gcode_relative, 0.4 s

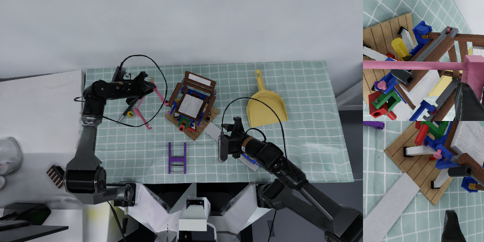R 213 -116 252, 53 43 -73, 80 3 60, 37. L 377 158 290, 39 -59 -70, 45 -55 71, 13. Camera 0 -11 1062, 30 6 -95, 1 -100 -6

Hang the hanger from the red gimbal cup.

T1 G91 G1 X2.3 Y-0.7 Z4.6 A-10.8 B-8.0 C10.3 S35.9
T2 G91 G1 X0.0 Y-30.0 Z15.2 A-9.6 B9.4 C7.3 S0.0
